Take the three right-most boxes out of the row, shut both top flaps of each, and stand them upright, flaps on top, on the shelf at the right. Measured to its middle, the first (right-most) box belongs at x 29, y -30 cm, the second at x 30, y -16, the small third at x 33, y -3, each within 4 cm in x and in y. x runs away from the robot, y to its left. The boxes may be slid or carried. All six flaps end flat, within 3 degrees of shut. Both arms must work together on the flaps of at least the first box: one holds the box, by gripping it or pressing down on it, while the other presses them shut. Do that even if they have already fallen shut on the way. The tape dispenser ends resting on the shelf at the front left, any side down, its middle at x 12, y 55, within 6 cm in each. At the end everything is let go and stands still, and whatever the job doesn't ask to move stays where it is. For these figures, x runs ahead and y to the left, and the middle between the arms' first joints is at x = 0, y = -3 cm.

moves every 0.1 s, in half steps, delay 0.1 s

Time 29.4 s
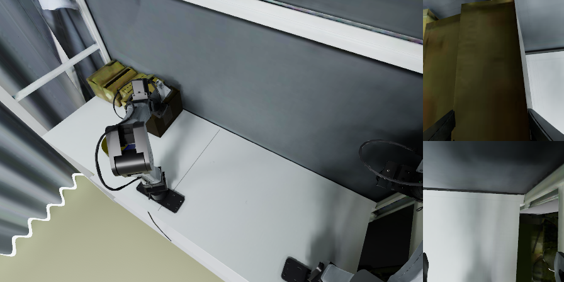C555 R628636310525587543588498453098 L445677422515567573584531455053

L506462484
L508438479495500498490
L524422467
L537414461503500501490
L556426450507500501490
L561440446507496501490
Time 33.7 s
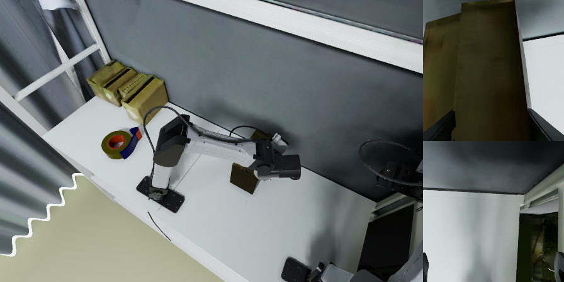C555 R628636310525587543588498453098 L552674352520572566581526447053

L550494475518488505490
L533508485517488508490
L507514501518490510490
L499518507512492508490
L492514510510494507490
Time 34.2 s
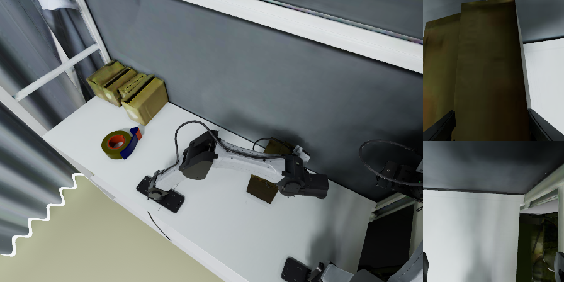C555 R628636310525587543588498453098 L565676345518570569583527451053

L491512509507496506490
L491512509508496507519
L491512509508496507519
L489512509508496507514
L490510511508496507500
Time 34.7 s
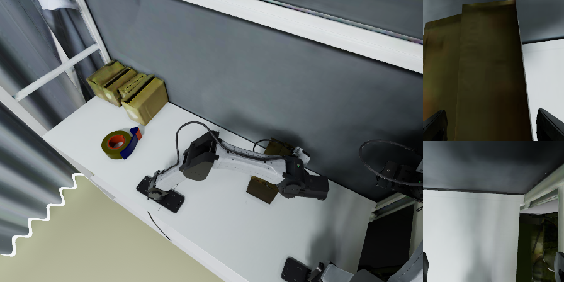C555 R628636310525587543588498453098 L565676344518569570583527451070

L490510511508496507500
L489510509508496507500
L489510509508496507500
L489510509509498509500
L490510511509498509500
L489510509509498509500
L489510509509498509500
L489510509509498509500
L488510512509498509500
L488510512509498509500
L490508511509498509500
L489508509509498509500
L489508509508498507500
L491506509508498507500
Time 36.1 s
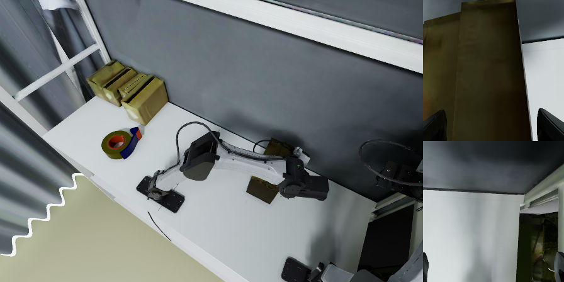C555 R628636310525587543588498453098 L565677344518569570583527452070

L491504509508498507500
L491504509508498507500
L491504509508498507500
L491502509507498506500
L492502510507498506500
L492500510507498506500
L491500509507498506500
L491500509507498506500
L491500509507498506500
L491488509507498506500
L491476509507498506500
L494446507506498504500
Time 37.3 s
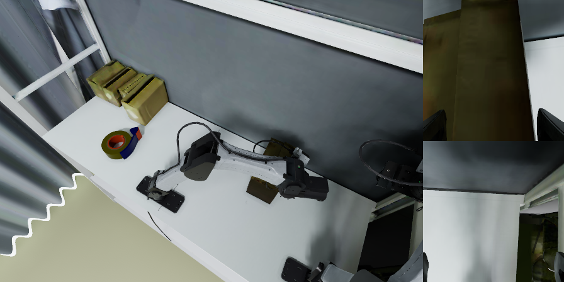C555 R628636310525587543588498453098 L564677345516569570583529452070

L496420506507498501500
L492412510506498499500
L481420515505500502500
L465452529502502499500
L456468544499504494500
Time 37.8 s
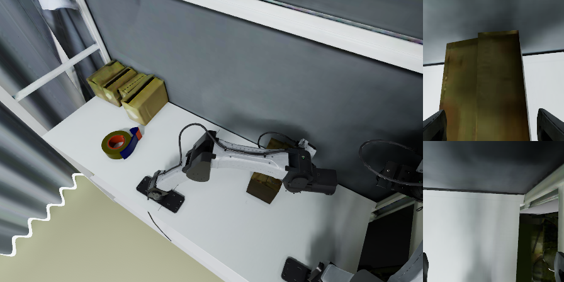C555 R628636310525587543588498453098 L565665345518568571584527452070

L447470562496506482495
L456458567491508467495
L462456570485512454493
L468460570484514450500
L469468576482518447494
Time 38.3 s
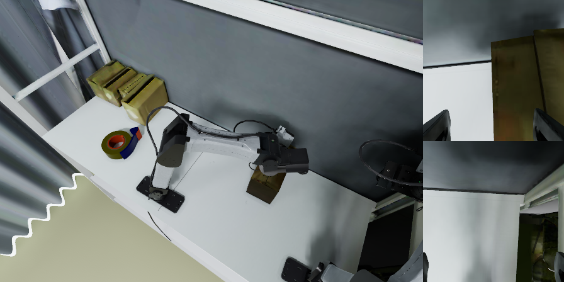C555 R628636310525587543588498453098 L550665357522570568584522451064

L473470576483520444500
L484484562487522449495
L498494549489522452500
L522528523494522463500
L532560507497518470500
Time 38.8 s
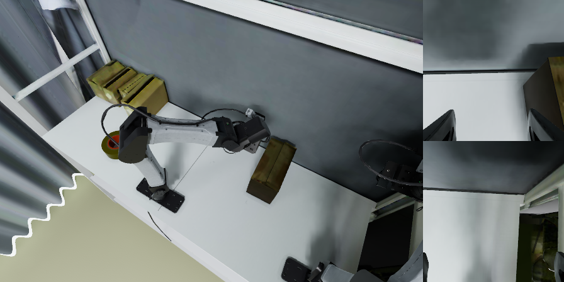C555 R628636310525587543588498453098 L538668372538570561585499448057

L538582496500516476500
L539590498503510477500
L540594501503508479500
L540592501505506478500
L544570500504506476500
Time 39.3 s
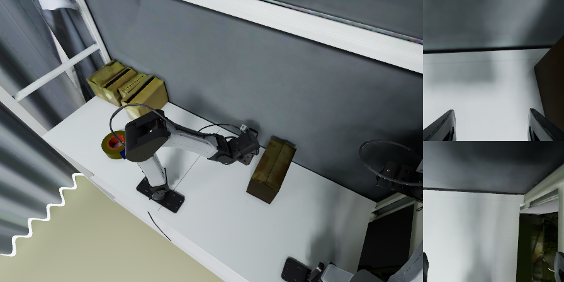C555 R628636310525587543588498453098 L537694372543571556582495443057

L550550499506506475500
L563514493506504475500
L570492485504504476500
L582476473503502479500
L596468469503500479500
